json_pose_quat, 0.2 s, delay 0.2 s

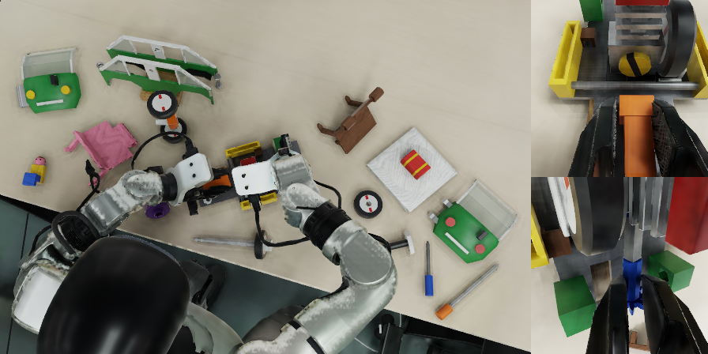R 349 -47 41, 37 20 -91, 73 54 42, 12. L 285 41 28, 54 -68 -50, -79 -62 0, 22. Camera 55 -128 928, 28 11 -95, 36 -93 0
{"right": {"position": [0.349, -0.047, 0.041], "rotation": [0.120, 0.446, 0.869, 0.178], "gripper": 0.012}, "left": {"position": [0.285, 0.041, 0.028], "rotation": [0.218, 0.777, -0.381, 0.451], "gripper": 0.022}}

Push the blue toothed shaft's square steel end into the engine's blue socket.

{"right": {"position": [0.346, -0.042, 0.039], "rotation": [0.114, 0.437, 0.874, 0.180], "gripper": 0.000}, "left": {"rotation": [0.217, 0.777, -0.380, 0.451], "gripper": 0.000}}
